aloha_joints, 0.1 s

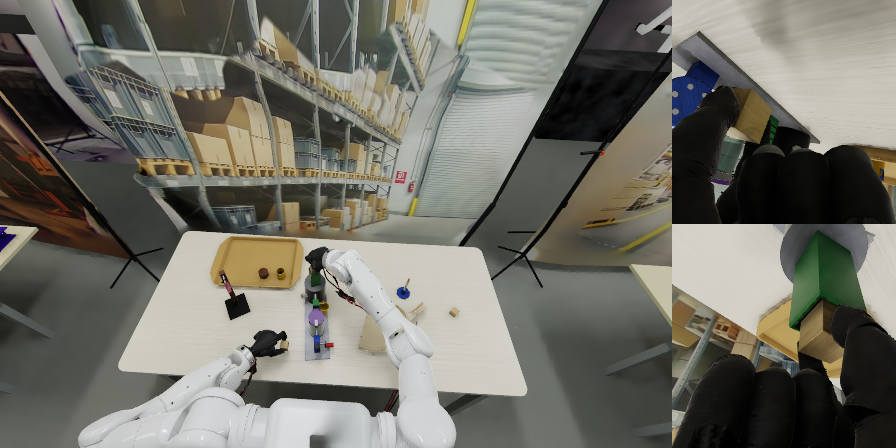R joints -34 -81 41 -70 -47 -9 45, 578 67 233, -18 47 -87, -95 -32 3, 24, tips 15 -119 203, 15 -155 196, -3 -123 128, 10 -123 116, 29 -121 107. L joints 112 -23 -60 -114 28 0 17, 318 166 81, 2 -77 -64, 100 2 0, 24, tips 0 128 219, -3 158 202, -14 122 126, 0 125 114, 14 123 106. Camera -74 -20 1255, 66 1 -75, 5 -100 3
[1.951, -0.398, -1.050, -1.984, 0.493, 0.001, 0.299, 0.27, 0.000, 0.128, 0.219, -0.003, 0.158, 0.202, -0.014, 0.122, 0.126, 0.000, 0.125, 0.114, 0.014, 0.123, 0.106, -0.592, -1.410, 0.715, -1.224, -0.821, -0.151, 0.786, 0.26, 0.015, -0.119, 0.203, 0.015, -0.155, 0.196, -0.003, -0.123, 0.128, 0.010, -0.123, 0.116, 0.029, -0.121, 0.107]

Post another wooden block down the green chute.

[1.950, -0.399, -1.054, -1.990, 0.490, 0.003, 0.297, 0.20, -0.001, 0.128, 0.219, -0.003, 0.158, 0.202, -0.014, 0.122, 0.126, 0.000, 0.125, 0.114, 0.014, 0.123, 0.106, -0.592, -1.410, 0.715, -1.224, -0.821, -0.151, 0.786, 0.21, 0.014, -0.119, 0.203, 0.015, -0.155, 0.196, -0.003, -0.123, 0.128, 0.010, -0.123, 0.116, 0.029, -0.121, 0.107]
